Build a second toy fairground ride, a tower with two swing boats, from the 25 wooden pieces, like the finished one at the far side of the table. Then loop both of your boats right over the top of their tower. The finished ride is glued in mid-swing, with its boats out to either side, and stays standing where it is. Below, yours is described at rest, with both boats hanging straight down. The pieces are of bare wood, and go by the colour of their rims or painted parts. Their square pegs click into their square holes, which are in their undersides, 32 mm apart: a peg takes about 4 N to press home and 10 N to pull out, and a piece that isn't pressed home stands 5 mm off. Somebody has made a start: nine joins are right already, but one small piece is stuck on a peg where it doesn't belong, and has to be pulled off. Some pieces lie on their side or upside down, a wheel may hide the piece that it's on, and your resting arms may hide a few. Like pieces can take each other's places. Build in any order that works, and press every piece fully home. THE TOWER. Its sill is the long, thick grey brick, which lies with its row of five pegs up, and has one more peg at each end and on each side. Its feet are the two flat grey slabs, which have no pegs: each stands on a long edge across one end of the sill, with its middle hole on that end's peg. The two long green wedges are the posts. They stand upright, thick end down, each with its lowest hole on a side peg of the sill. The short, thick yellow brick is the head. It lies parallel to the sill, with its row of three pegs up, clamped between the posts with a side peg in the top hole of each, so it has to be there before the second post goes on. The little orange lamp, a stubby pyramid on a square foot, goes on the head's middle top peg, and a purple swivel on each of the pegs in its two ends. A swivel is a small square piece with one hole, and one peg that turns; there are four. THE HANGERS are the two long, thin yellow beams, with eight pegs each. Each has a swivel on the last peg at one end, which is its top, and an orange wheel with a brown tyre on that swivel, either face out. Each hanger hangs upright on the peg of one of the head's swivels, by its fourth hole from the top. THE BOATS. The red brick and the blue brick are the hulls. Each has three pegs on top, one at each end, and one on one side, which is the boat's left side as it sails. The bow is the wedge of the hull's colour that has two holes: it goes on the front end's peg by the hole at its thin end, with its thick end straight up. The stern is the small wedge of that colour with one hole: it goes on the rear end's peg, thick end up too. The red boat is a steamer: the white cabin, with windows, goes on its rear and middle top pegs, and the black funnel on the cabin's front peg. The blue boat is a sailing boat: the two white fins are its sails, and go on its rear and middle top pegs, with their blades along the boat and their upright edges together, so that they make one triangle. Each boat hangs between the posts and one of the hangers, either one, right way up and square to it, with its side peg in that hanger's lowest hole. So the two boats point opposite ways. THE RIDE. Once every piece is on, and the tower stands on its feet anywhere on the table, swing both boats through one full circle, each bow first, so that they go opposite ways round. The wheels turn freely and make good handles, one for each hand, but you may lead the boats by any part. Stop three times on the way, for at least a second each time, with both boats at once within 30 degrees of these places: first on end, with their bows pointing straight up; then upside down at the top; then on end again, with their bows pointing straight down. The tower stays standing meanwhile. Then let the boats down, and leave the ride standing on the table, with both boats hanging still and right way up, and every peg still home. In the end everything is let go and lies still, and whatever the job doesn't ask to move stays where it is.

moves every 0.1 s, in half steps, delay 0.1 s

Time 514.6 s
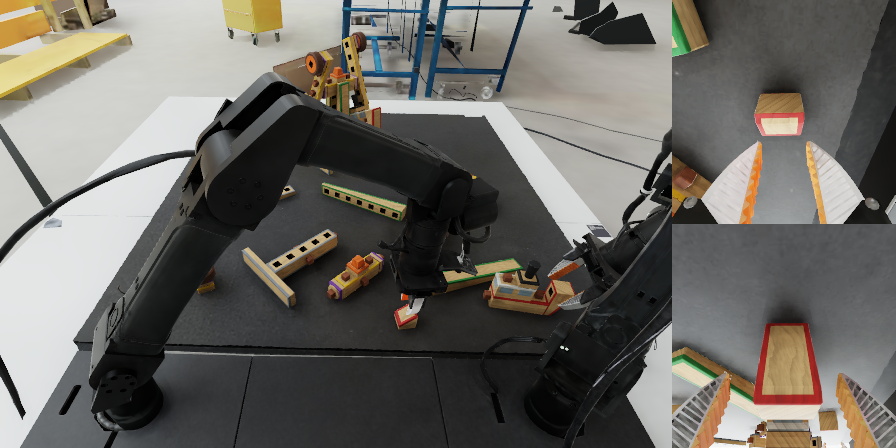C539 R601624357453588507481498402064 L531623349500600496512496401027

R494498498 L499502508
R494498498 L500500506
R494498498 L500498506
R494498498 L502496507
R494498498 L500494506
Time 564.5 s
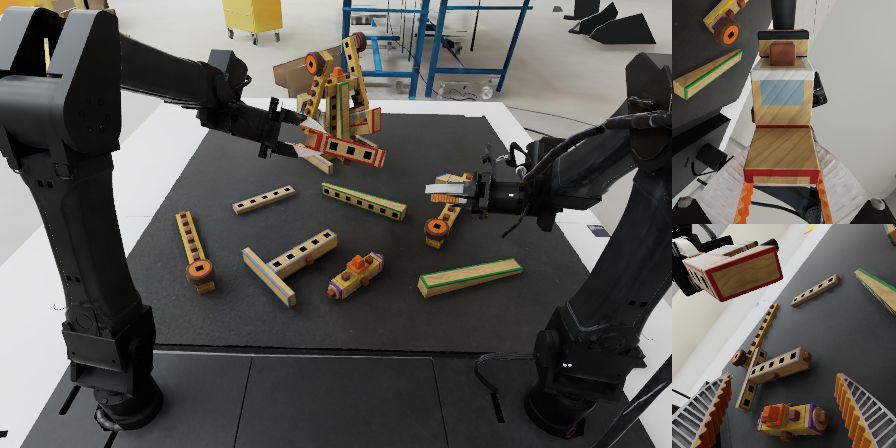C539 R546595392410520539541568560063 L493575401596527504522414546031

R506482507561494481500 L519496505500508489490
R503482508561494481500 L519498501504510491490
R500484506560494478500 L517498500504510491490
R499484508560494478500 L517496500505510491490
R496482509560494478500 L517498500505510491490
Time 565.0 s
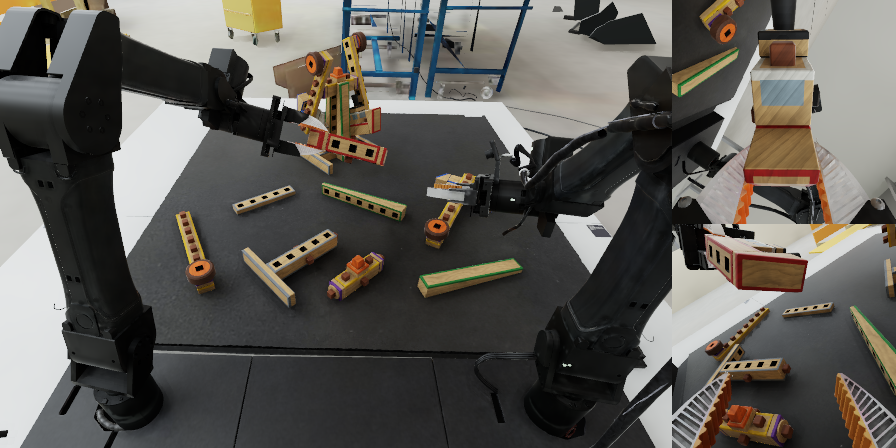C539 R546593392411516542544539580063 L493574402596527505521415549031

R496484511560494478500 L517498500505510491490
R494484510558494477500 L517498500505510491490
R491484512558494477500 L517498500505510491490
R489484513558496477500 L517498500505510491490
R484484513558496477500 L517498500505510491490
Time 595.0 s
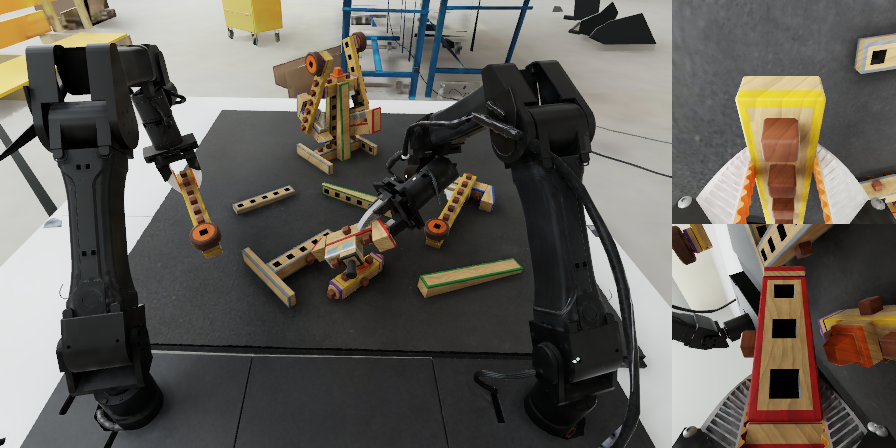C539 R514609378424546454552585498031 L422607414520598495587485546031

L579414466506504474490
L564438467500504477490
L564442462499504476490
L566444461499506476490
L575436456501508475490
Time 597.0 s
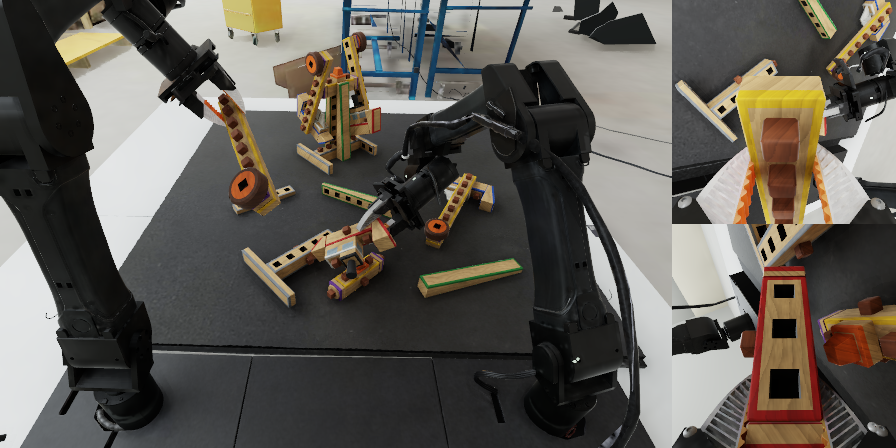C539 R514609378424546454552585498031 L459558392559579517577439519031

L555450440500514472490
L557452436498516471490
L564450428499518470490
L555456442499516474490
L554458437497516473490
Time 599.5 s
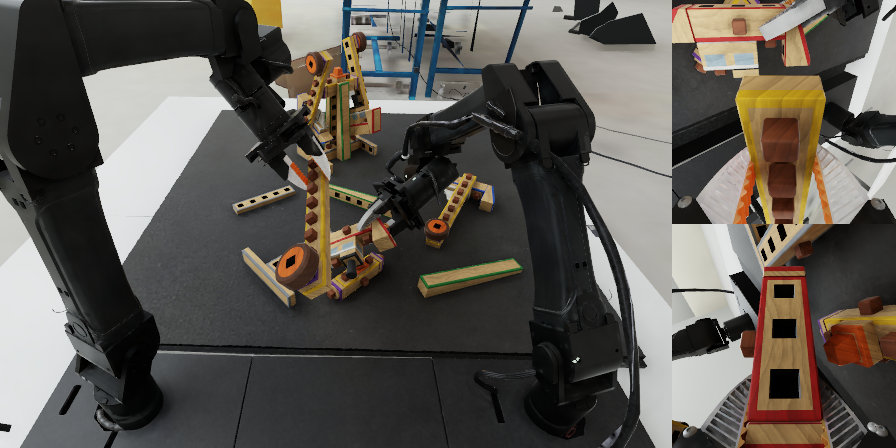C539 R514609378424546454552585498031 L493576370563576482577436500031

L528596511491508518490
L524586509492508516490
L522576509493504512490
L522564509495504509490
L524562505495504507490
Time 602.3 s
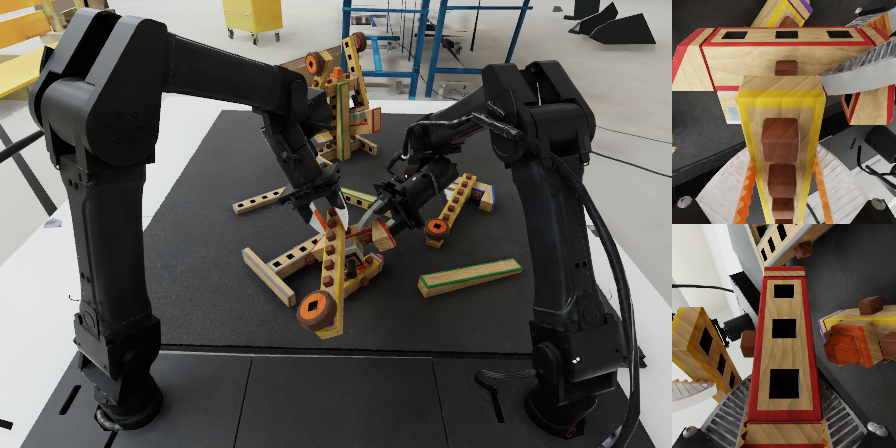C539 R514609378424546454552585498031 L500601371549584475586449498031

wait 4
L503498499
L503496499
L504496500
L503496499
L503496499
L502496501
L506502500
L509506499
L509506499
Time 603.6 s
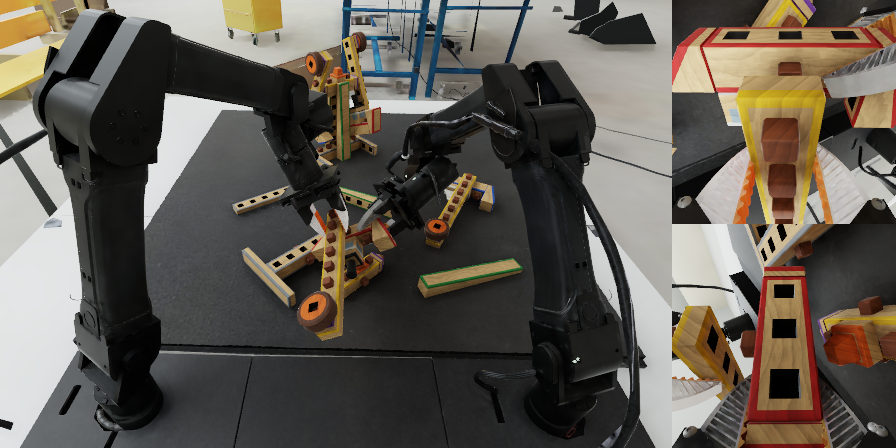C539 R514609378424546454552585498031 L500601371548584475586449498031

L510508497
L510512497
L508512497
L507516494
L507518494
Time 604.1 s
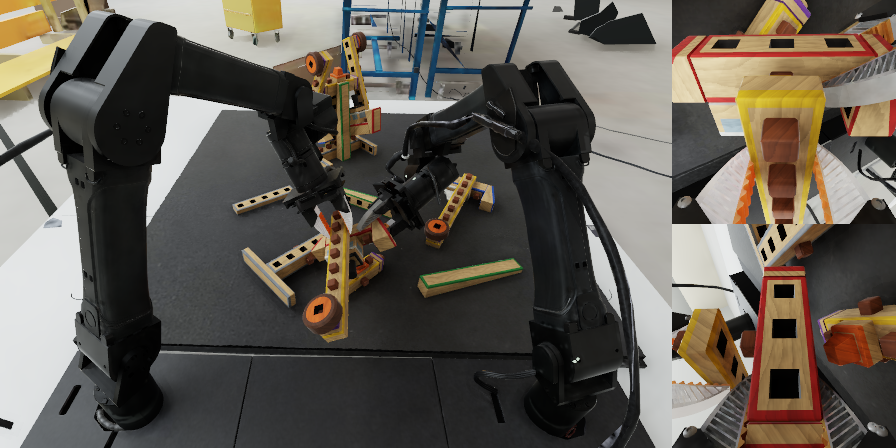C539 R514609378424546454552585498031 L502603371549584475586449497031

L507514494
L504510495
L501506496
L500506496
L500506496
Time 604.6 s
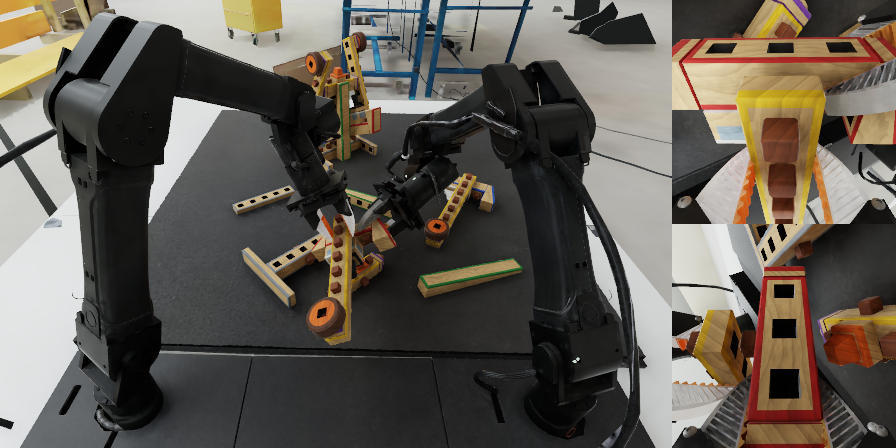C539 R514609378424546454552585498031 L503604371549584475586449497031

L498506493
L498504493
L498504493
L500504496
L500504496
L500504496
L500504496
L500504496
L500504496
L500502496
hold
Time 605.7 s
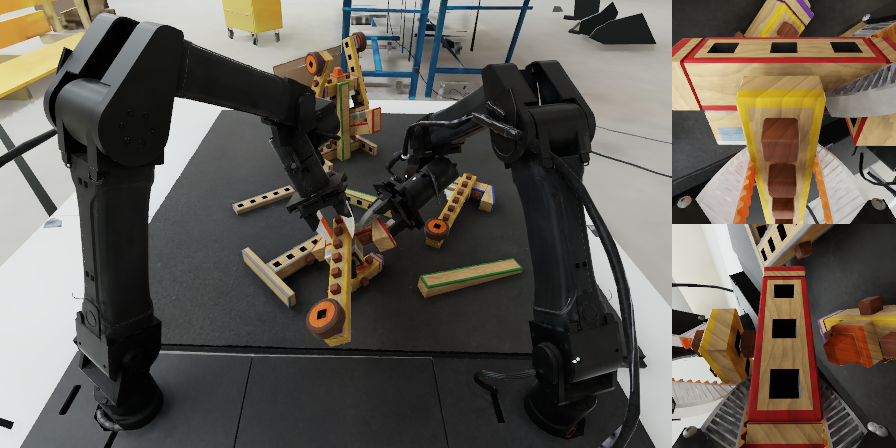C539 R514609378424546454552585498031 L503605371549584475586449498031

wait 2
R497498501 L501502496
R496494500499502502490 L504508495
R493490502 L504510495499500502490
R491488501498504506490 L504512495
R490486503500504506490 L504510495
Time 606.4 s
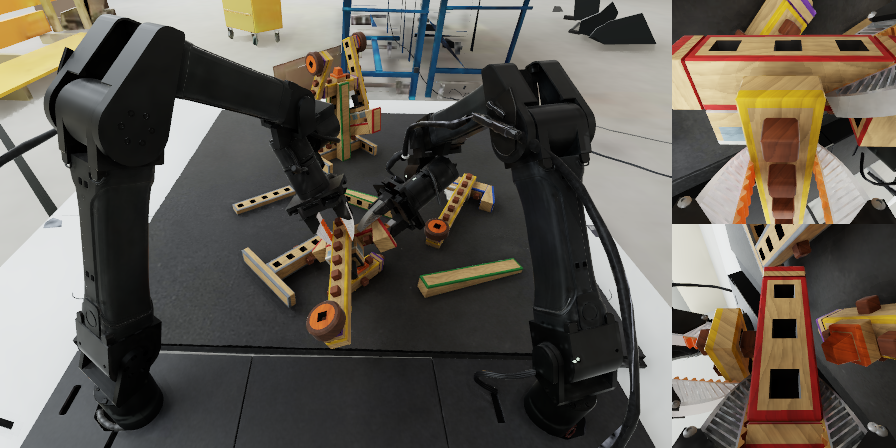C539 R514609378424546454553585498031 L503605370549583474586449498031

R490486503500504506490 L503510497
R490484503499504508490 L503508497
R490484503499504508490 L501508496
R490484503499504508490 L501508496
R490484503499504508490 L501508496
R490484503499504508490 L501508496
R489484502499504508490 L501508496
R488484504499504508490 L501508498
R488482504499506508490 L501506498
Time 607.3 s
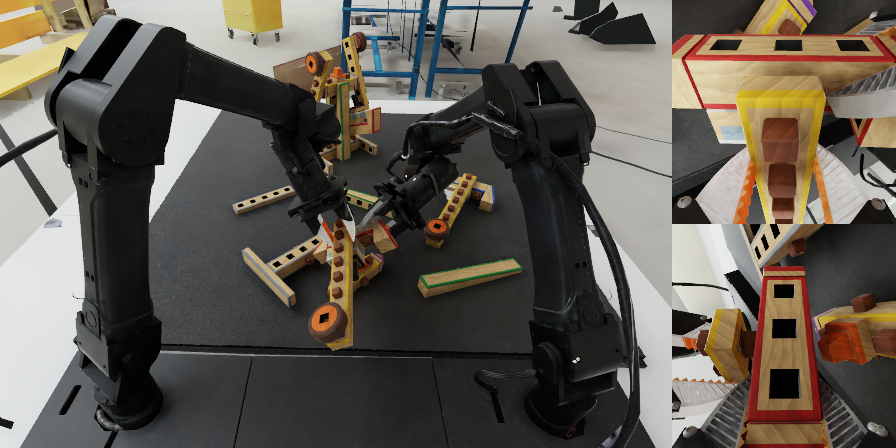C539 R514610378425548454554584499031 L503606370549583475586449499031

R488482504498506510490 L501506498
R488482504498506510490 L501504498
R488482504498506510490 L501504498
R488482504498506510490 L500504500
R488482504498506510490 L500504500
R488482504498506510490 L500504500
R488482504498506510490 L500504500
R488482504498506510490 L500504500
R488482504498506510490 L500504500
R488482504498504510490 L500504500
R488482504500504511490
R488482504501504509490
R483472506499506515490 L507496505502502494490
R476462508499508519490 L513488509506504490490
R470452510500510523490 L523482513508504484490
R466444510498512527490 L530474518512504479490
R466444510498512527490 L528474515510504478490
R466444510498512527490 L527474515510504478490
R466444510498512527490 L527476515510504478490
R466444510498510527490 L527476515510504480490
R467446509499510525490 L523478513509504482490
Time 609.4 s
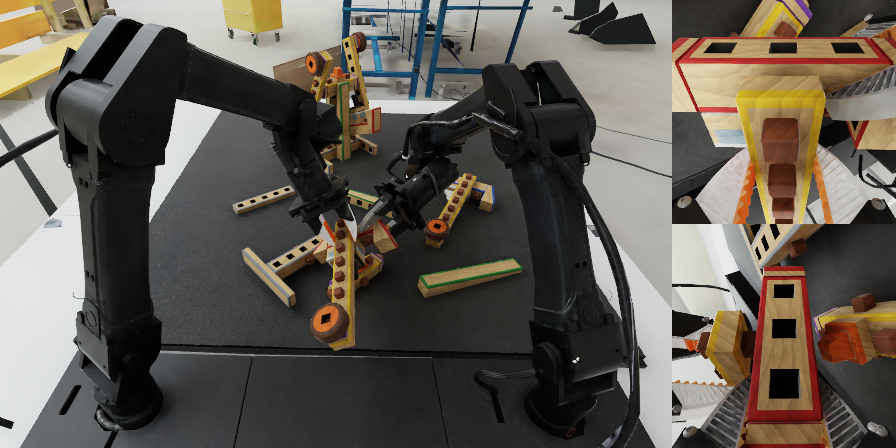C539 R514609378424546454553585497031 L504606371550583475585448498031

R474456507501506520490 L522476510506504483490
R474456507501506520490 L522476509506504483490
R474456507501506520490 L522476509506504483490
R474452507500508522490 L516484504505506487490
R474448507500508522490 L510490502502506490490
R476446506500508522490 L505494498500506494490
R476446506500508522490 L505494498500506494490
R476444506500508523490 L504498495500506496490
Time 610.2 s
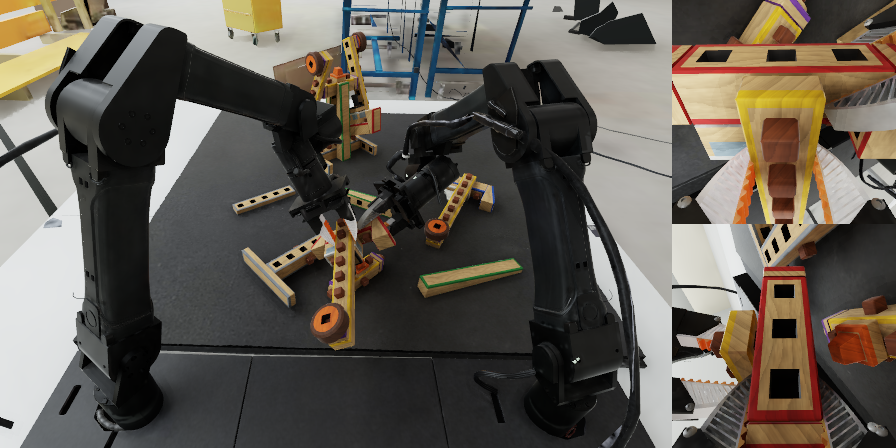C539 R514608378423545455552585497031 L504606371550583476585448497031

R476442506498508523490 L500504494497506497490
R476438506498510523490 L497508492496506500490
R476436506496510522490 L494512489495506502490
R478436507496510522490 L492512488494506504490
R476436506496510522490 L492512488494506504490
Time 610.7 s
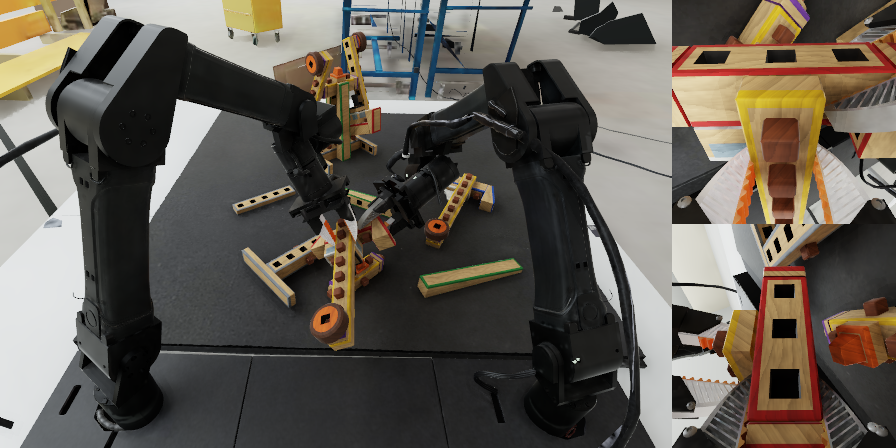C539 R514608378423545455551586498031 L504606371550583475585447497031

R476436506496510522490 L492512488494506504490
R476436506496512522490 L492512488494506504490
R476436506496512522490 L492512488494506504490
R476436506496512522490 L492512488494506504490
R476434506496510522490 L491510490494506504490
R476436506496510522490 L491512490494506504490
R476436506496512522490 L491512490494506504490
R476438506494512521490 L491514490494506504490
R476440506494510521490 L491514490494506504490
R476440506493510523490 L491516490494506504490
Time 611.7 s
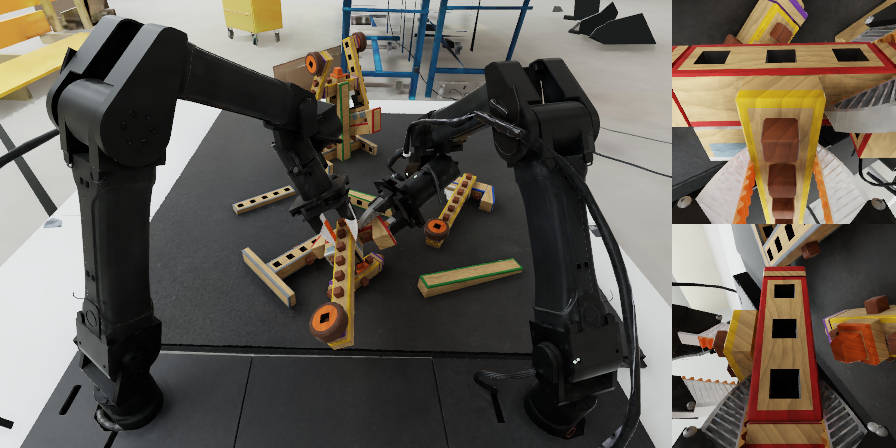C539 R514608378423545455552586499031 L504606371550583475585447496031

R476440506495510524490 L491516490494506504490
R476440506495510524490 L491516490494506504490
R489466502496506511490 L493504491496504500490
R499486497497502503490 L494494493
R507500494497498497490 L494486493496502499490
R508500495 L494486493
R514512492497496490490 L493480495497500497490
R519522490497494486490 L495476496
R522530487498492482490 L495472496498500495490
R527536487499490480490 L495470496498500495490
R529540486498490478490 L494466498498500493490
R532546484499488476490 L496464499498500493490
R534552483499488474490 L496462499498498493490
R537556482498486471490 L496460499498498493490
R537560482499486470490 L496458499499498491490
R537560482499486470490 L496458500499498491490
R537560482499486470490 L496458500499498491490
R537560482501486470490 L496458500498498493490
R539560483501486470490 L496458500498498493490
R538560485500486472490 L496458500498498493490
R538560485500484472490 L495460502500498494490
R536560484500484472490 L495460502500498494490
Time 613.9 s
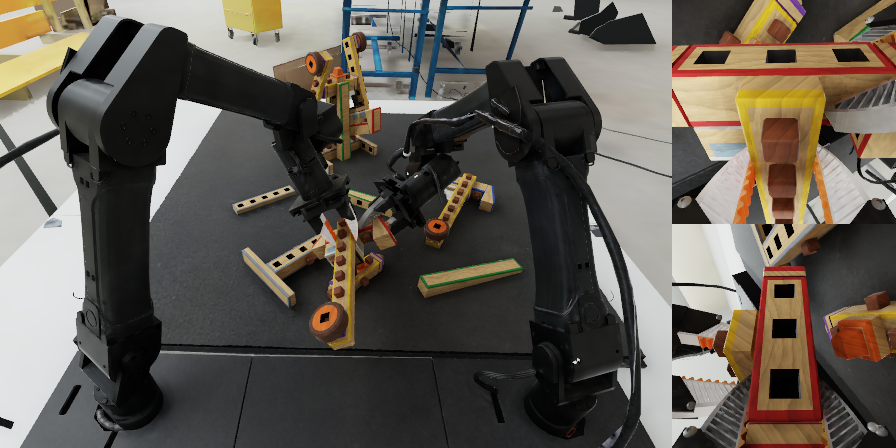C539 R514607378423546455552585498031 L504605370551582474585447497031

R536562484501484470490 L495460502501498492490
R535562486501484470490 L495460502501498492490
R537562487501484470490 L495460502501498492490
R537562487501484470490 L497460501501498492490
R537562487501484470490 L497460501500498494490
R537562487503484471490 L497462501500500494490
R537562488503484471490 L497462501501500492490
R537562488503484471490 L499464504503500493490
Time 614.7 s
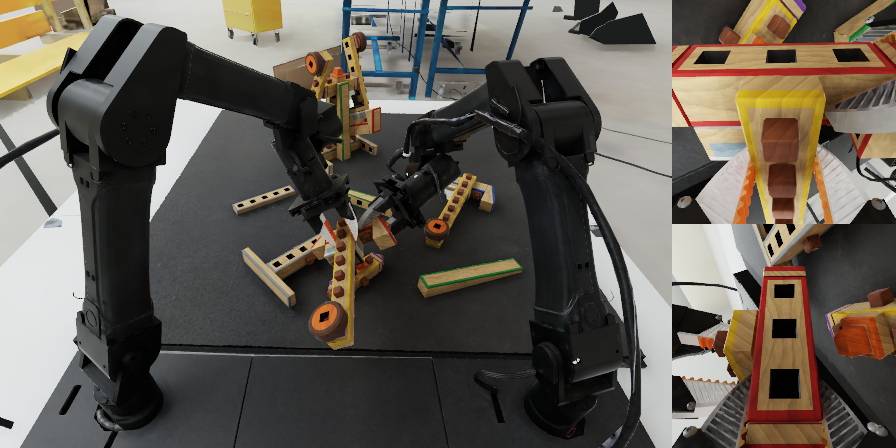C539 R514607377423545454552585497031 L504605370551582473585447497031

R537564488504484472490 L499464504503500493490
R537564488504484472490 L499464504503500493490
R537564488504484472490 L499464504503500493490
R535564488504484472490 L499464504503500493490
R535564488504484472490 L499464504503500493490
R535562488504484472490 L500466504503500493490
R537564488504484472490 L503468503503500493490
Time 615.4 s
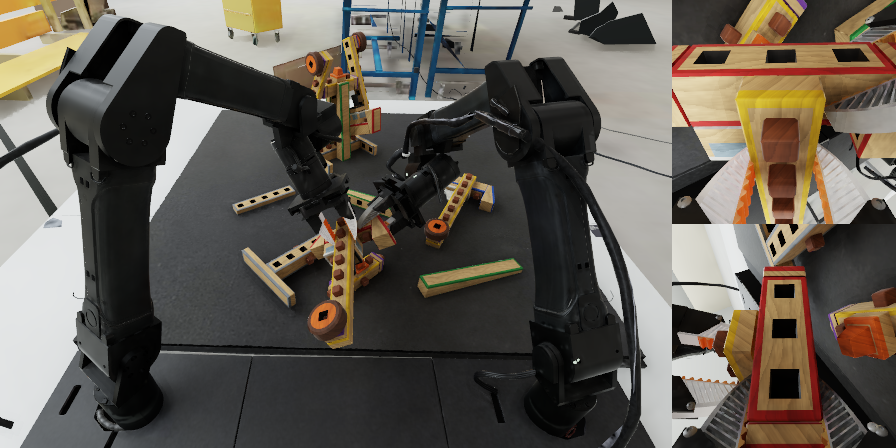C539 R513607377423544454551586496031 L504604370550582473585447498031

R538566489505484470490 L503472503504500491490
R538566489505484470490 L505474504505500491490
R538566489505482470490 L505474504505498491490
R538568489505482470490 L505474504505498491490
R524540494503490482533 L503484503502500494490
R508514497500496494533 L500496500501500498490
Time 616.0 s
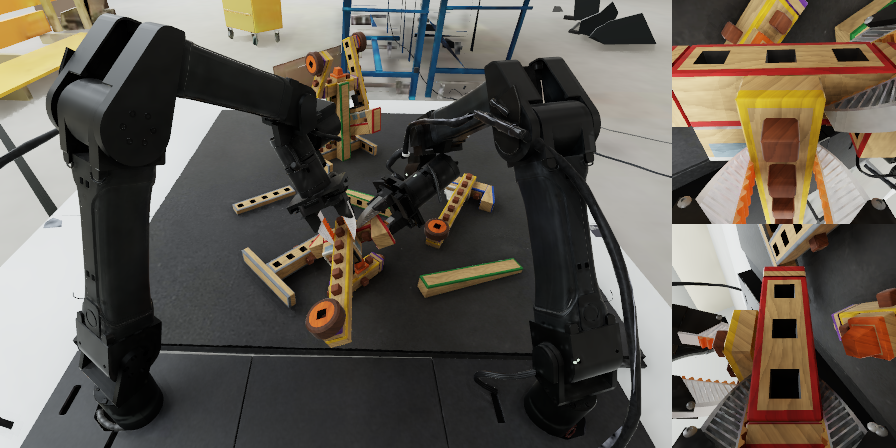C539 R513606377423544454551586496036 L503604369550582472585447498031

R503502499501500498522 L500502500
R503504499 L499508502
R505508498 L499510502
R526506506501496492500 L499510502
R545500517502494490500 L499510502
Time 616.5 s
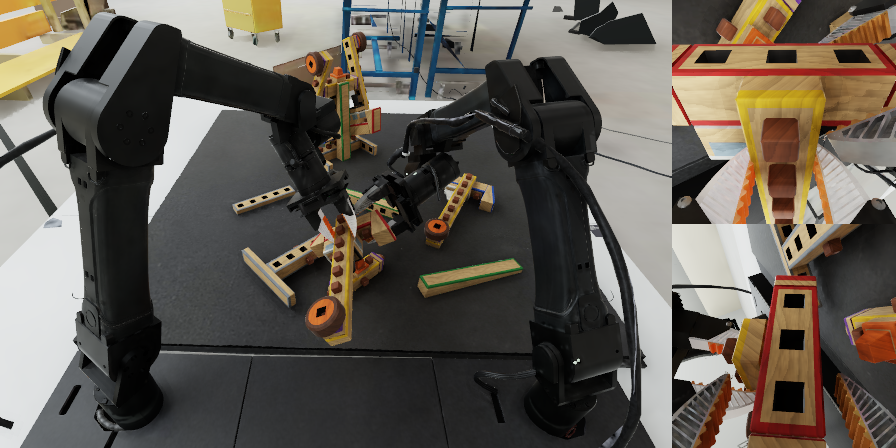C539 R512604378420540456547588494063 L504602369551581472584446498031

R564480518512492485500 L499510502
R577468512522490481500 L499510502
R569480494519486477500 L499510502
R560478482527484474500 L475502520503492508490
R553482480530482471500 L451494537505484510490
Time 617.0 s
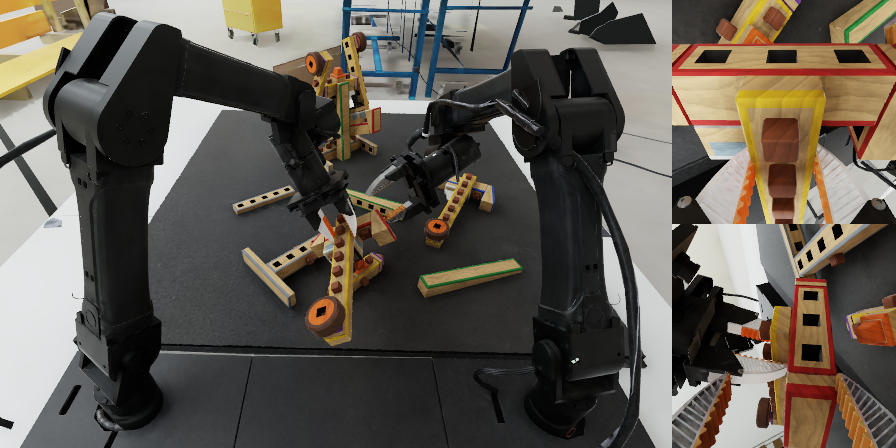C539 R519596382418543462547588498063 L504602369551581472584446498031

R554484478531484469500 L432488553507476516490
R557492475530488467500 L419480555507474520490
R561504476528490466500 L414474551508474523490
R559510480527492463500 L417470548508474523490
R548524493521492467500 L413472543508474524490
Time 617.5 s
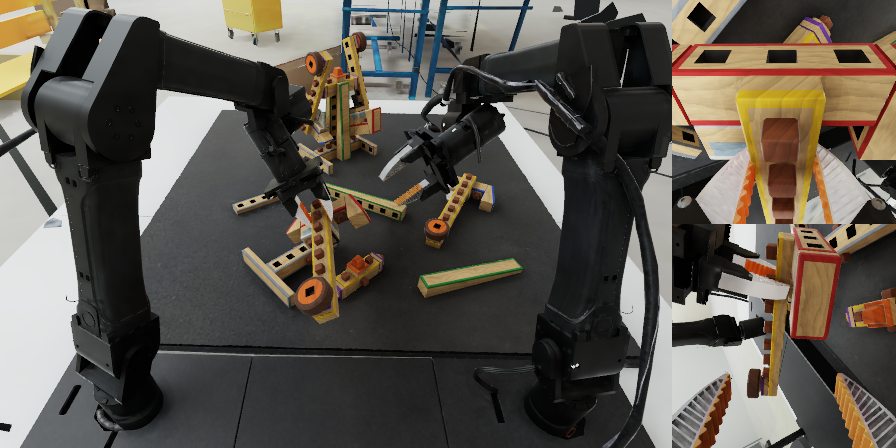C539 R524584379421553470551585515063 L492600378550584481586450508031

R539536500516492470500 L408476539505472526490
R532548506508494473500 L407478535504472527490
R531550508506494474500 L404484534502472529490
R529546507506494474500 L400486530502472529490
R529546507507494477500 L400490530500470528490
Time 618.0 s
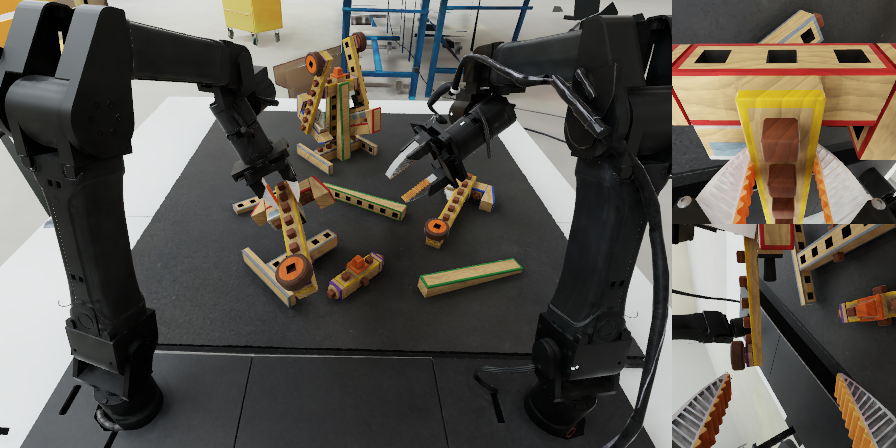C539 R526582377423557472554582519063 L476596386544589492588459521031

R529546507507494477500 L396498524499470530490
R529544507507494477500 L397502523499470530490
R529544507507494477500 L398506521497472529490
R529544507507494477500 L397514518497472529490
R529544507507494477500 L396520514495472530490
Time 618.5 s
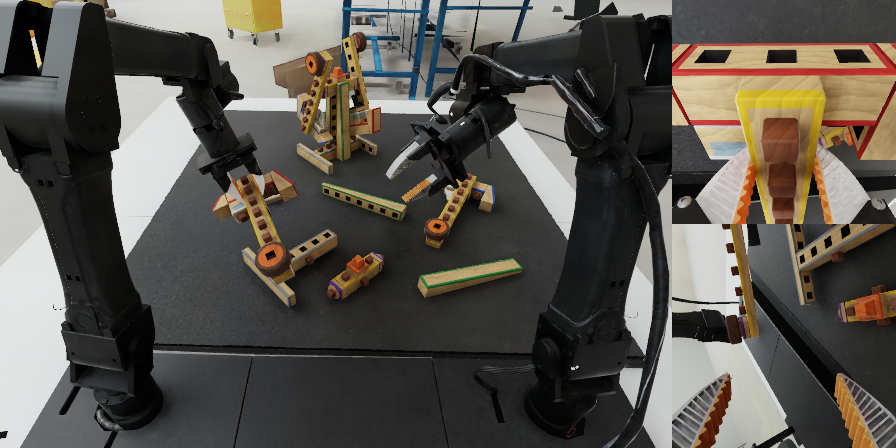C539 R526582377423557472554582519063 L459597391535594498587468538031

R528544506507494477500 L397524512493472529490
R526542506504494478500 L397534505490472531490
R522536504503494480500 L395544500489472530490
R518532503503496482500 L396552497487474529490
R518530503502496484500 L396564492483474528490
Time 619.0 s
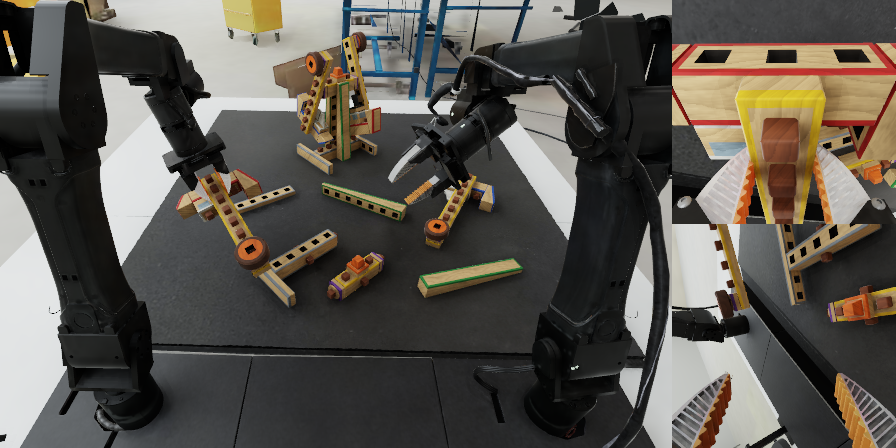C539 R528584378425560473556580521063 L442598393525597503582477552031

R516528502502496484500 L400570492483474528490
R517528500501496485500 L406572494483476528490
R517528500499496485500 L425564495486482525490
R517528500499496485500 L441564497488488521490
R517528500501496485500 L454566497488490519490
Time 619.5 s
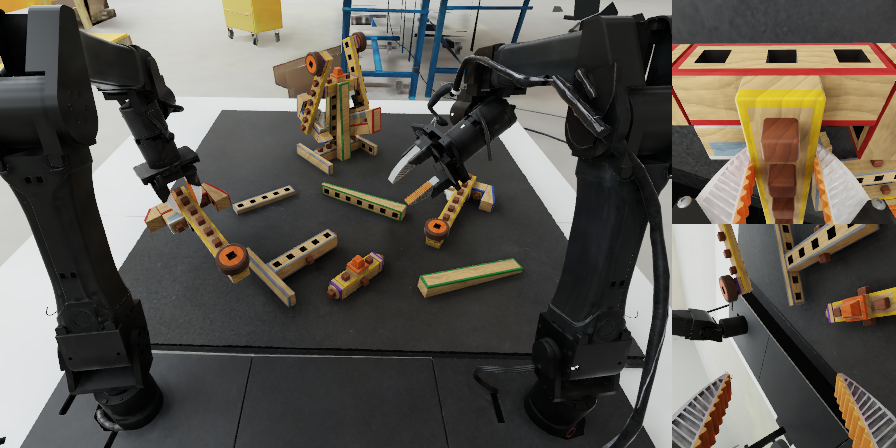C539 R528584378425561473557580522063 L428605392517599500576487564031

R517526500501496485500 L459570495489492517490
R517526500501496485500 L462566494489492517490
R516526502502496484500 L464558495491492518490
R516526502502496484500 L465554497492492516490
R516526502501496485500 L467552498492494516490
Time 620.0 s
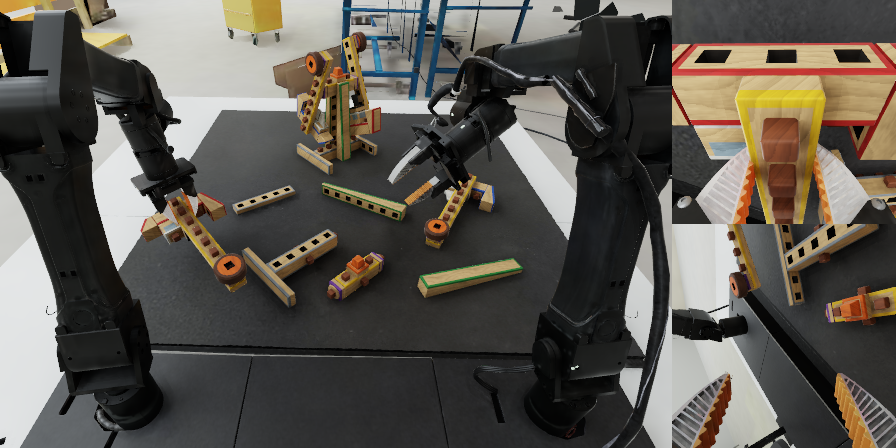C539 R528584378425561473557580522063 L425610391515599499574489566031

R517526500501496485500 L465554495490494515490
R517526500501496485500 L466552493490494515490
R517526500501496485500 L469550492490494515490
R517526500501496485500 L471544491490494515490
R517526500501496485500 L473538492489496513490
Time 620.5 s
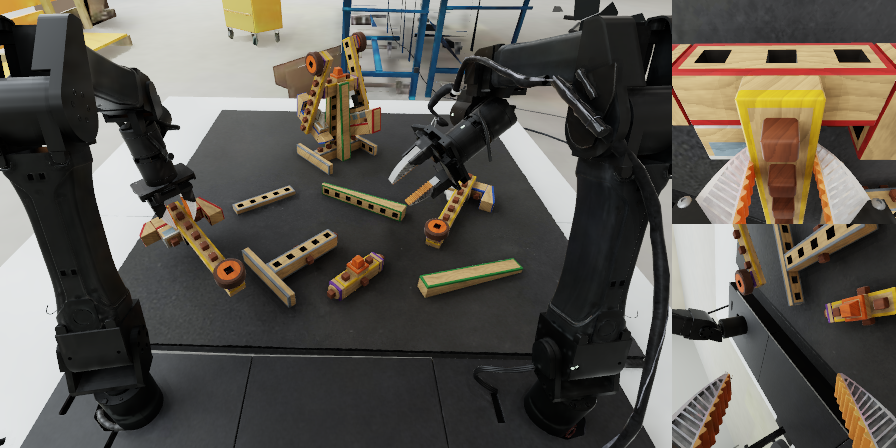C539 R528585378425561473557579522063 L423614392514599500574490567031

R515524501501496485500 L475536493489496513490
R511518500500496489500 L476536491489496513490
R506514500499498491500 L477534493491496513490
R504510500498498495500 L477532493491496513490
R504510501 L478532491491496513490
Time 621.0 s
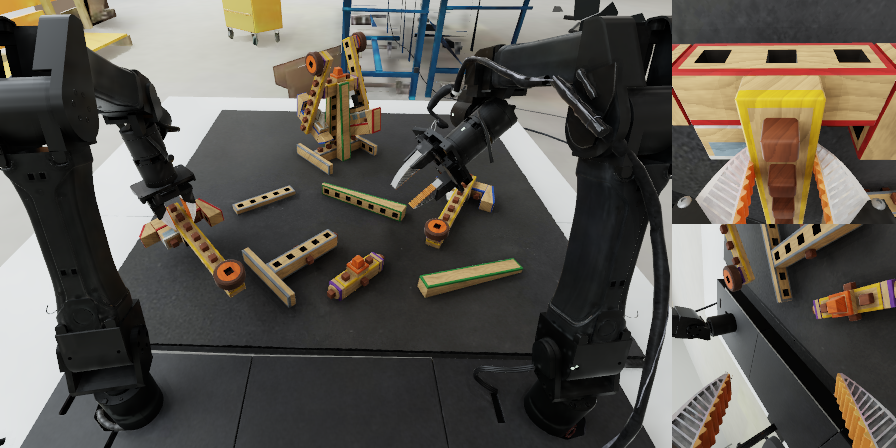C539 R529586378429565473560576523063 L423614392514599499573490567031

R502508501 L478532491489496513490
R502508501 L478532491489496513490
R502508501 L478532491489496513490
R502508501 L478532491491496513490
R502508501 L476532491489496513490
R502508501 L479528492491496512490
R500506500 L481522493494496510490
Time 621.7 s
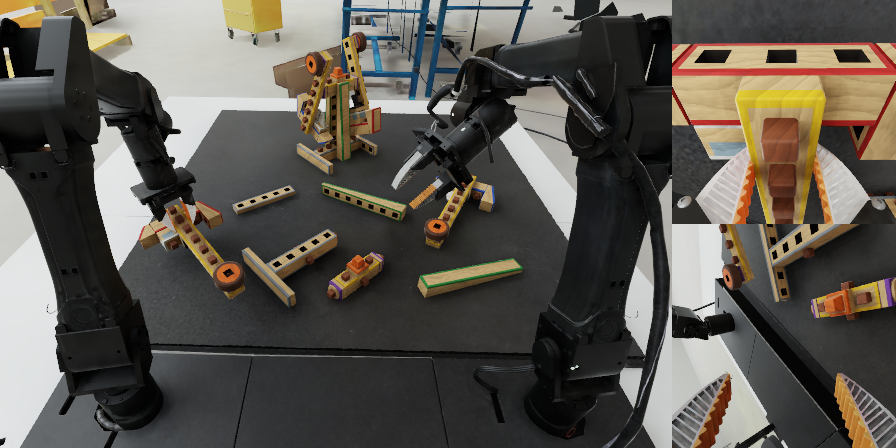C539 R530587378429565473561576523063 L422616391513599498573492568031

R499504502 L481520495494496510490
L481520493494498510490
L481520493494498510490
L483520494494498510490
L483520494494498510490
L483520494494498510490
L483520494494498510490
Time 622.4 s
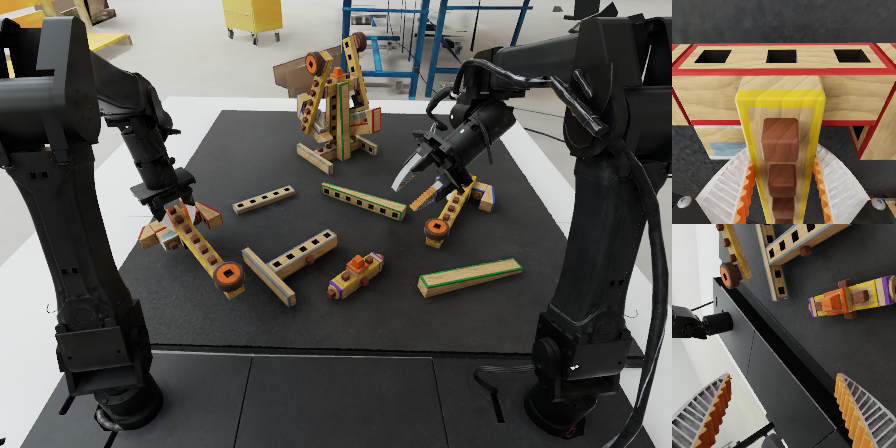C539 R530588378430565472561576523063 L422616392513599498573492568031

L483520494492498510490
L486518492493498508490
L490514494496498505490
L493508495
L493506495
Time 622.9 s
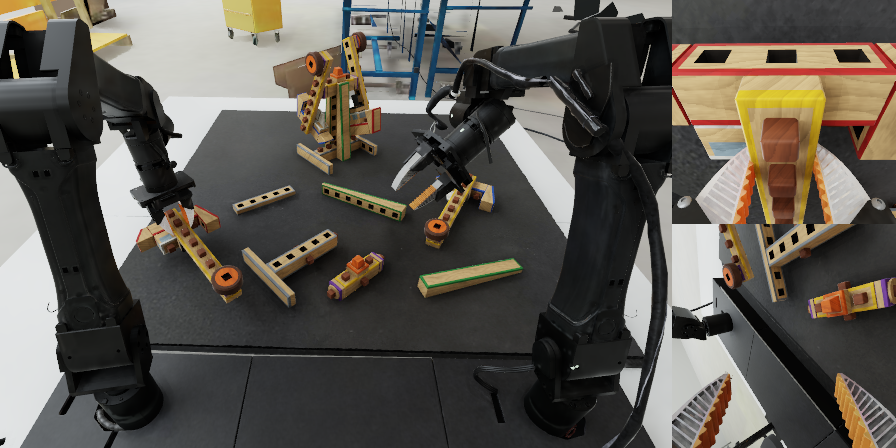C539 R530588379430566473561576523063 L421618391510599496573496568031

L493504497
L494502498
L494502498
L494514498
L494522500499500504490
L492530499
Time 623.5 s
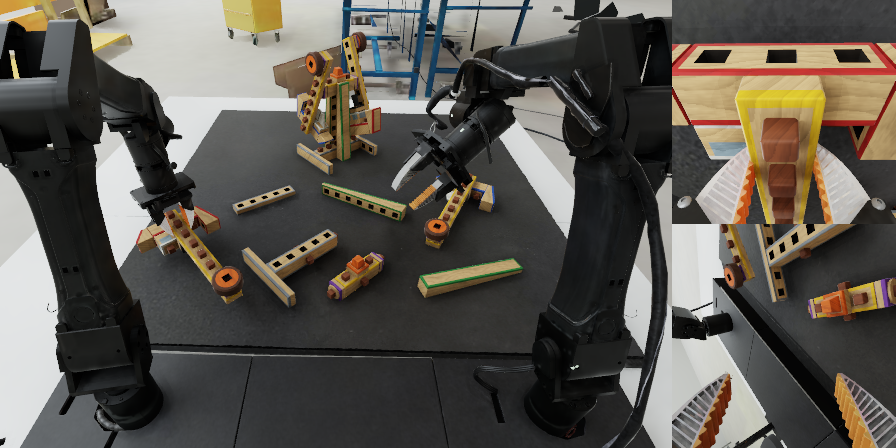C539 R530588379430566473561576523063 L421618391510599496573495568031

L492528499498500506490
L494526500
L494524500
L496524500
L496520499
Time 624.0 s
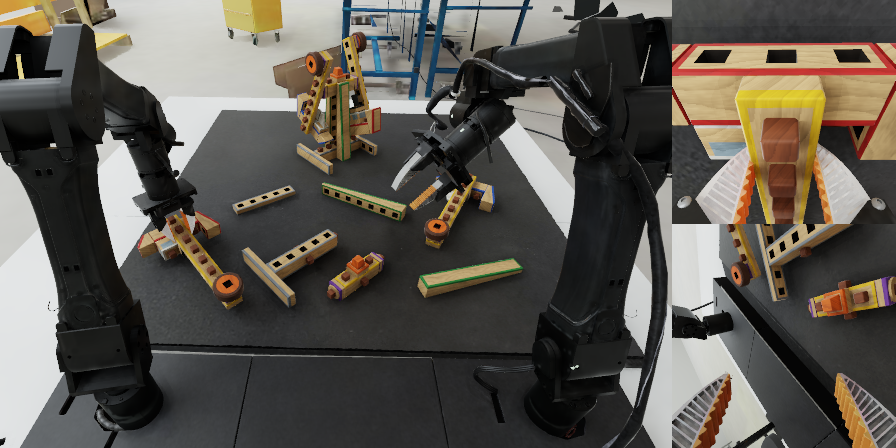C539 R530588378430565472561576523063 L420622391509600496573496568031

L496518499
L496518499
L497516497
L497514497
L497510497
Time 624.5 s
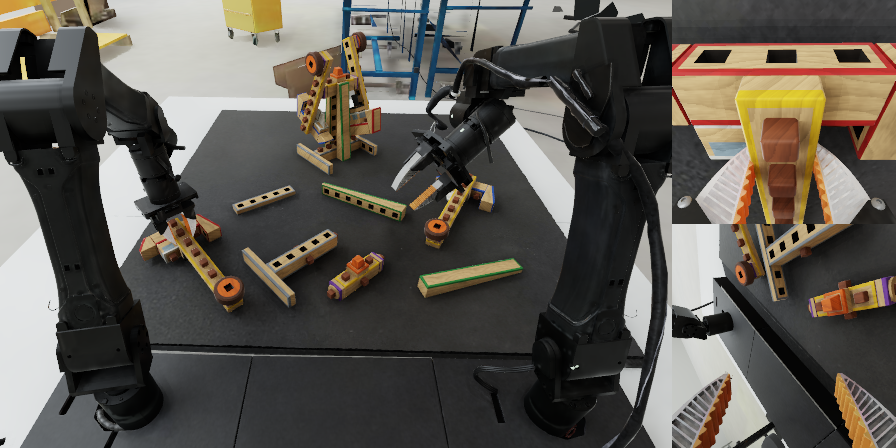C539 R530588378430565472561576523063 L420624391509600497573496568031

L497508497
L497508497
L497508497
L497508497
L499506497
L499506497
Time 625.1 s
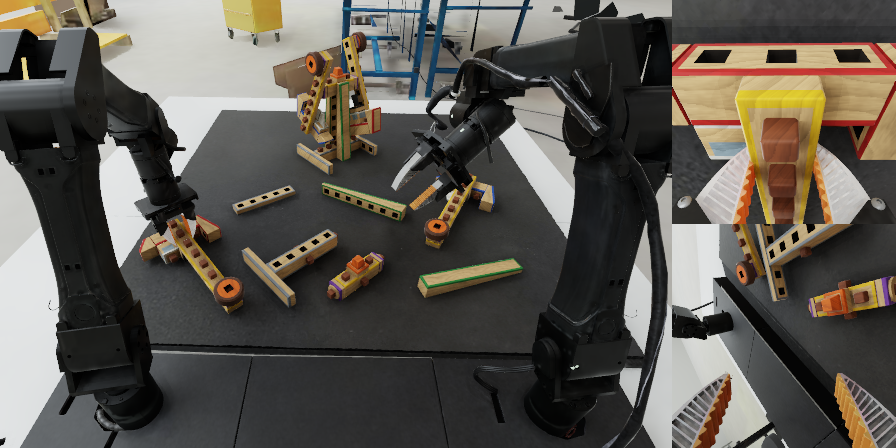C539 R530588378430565472561576523063 L420625391508600496573497569031

L499506497
L499506497
L500506496
L500506496
L500504496
L499504497
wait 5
L501504498
L501508498
L499508497
L499506497
L499506497
L499506497
L499506497
L499506497
L499506497
L499506497
L499506497
L499506497500502500533
L499506497500502500533
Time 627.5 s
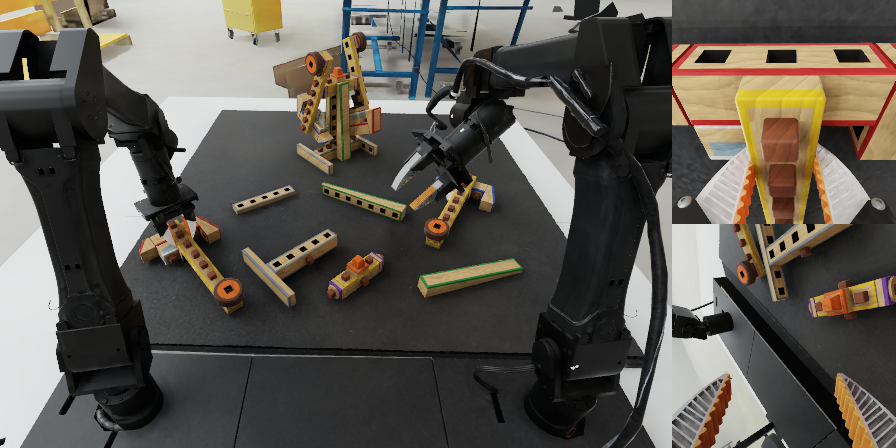C539 R530588378430565472561576523063 L420626391508600496573497569036

L500502500500502500522
L502494507
L501492509
L501492509
L501492509
L501492509
L499460515
L499428519505506498500
